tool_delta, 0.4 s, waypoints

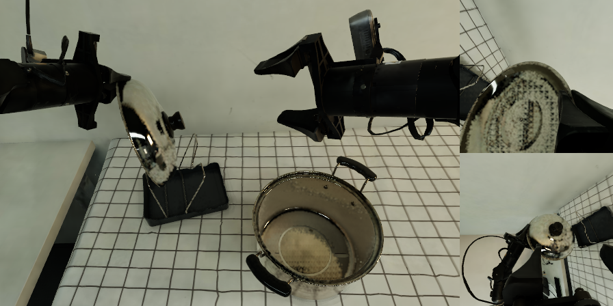R 55 229 323, -76 37 54, 39 92 -9, 80. L -204 258 421, 35 48 81, 26 -88 41, 8. Camera 579, -4 73 68, 100 5 0

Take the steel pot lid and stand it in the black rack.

R501500500499500499499 L507438531501496497492
